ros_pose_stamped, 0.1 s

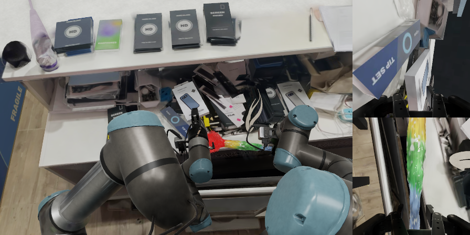R 464 -321 19, 7 -1 -100, 100 -5 7, 46. L 580 -10 50, 91 10 -39, 37 17 91, 44. Camera 81 -13 968, 46 8 -88, 9 -99 -4
right_pose: {position: {x: 0.4637, y: -0.3207, z: 0.0194}, orientation: {x: 0.723, y: 0.691, z: 0.022, w: 0.026}}
right_gripper: {position: 0.0462}
left_pose: {position: {x: 0.5797, y: -0.0098, z: 0.0497}, orientation: {x: 0.517, y: 0.655, z: 0.384, w: 0.394}}
left_gripper: {position: 0.0437}

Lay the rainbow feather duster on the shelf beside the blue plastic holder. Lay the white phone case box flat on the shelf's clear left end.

right_pose: {position: {x: 0.4629, y: -0.3209, z: 0.0140}, orientation: {x: 0.723, y: 0.690, z: 0.022, w: 0.026}}
right_gripper: {position: 0.0457}
left_pose: {position: {x: 0.5829, y: -0.0096, z: 0.0485}, orientation: {x: 0.517, y: 0.655, z: 0.384, w: 0.394}}
left_gripper: {position: 0.0435}
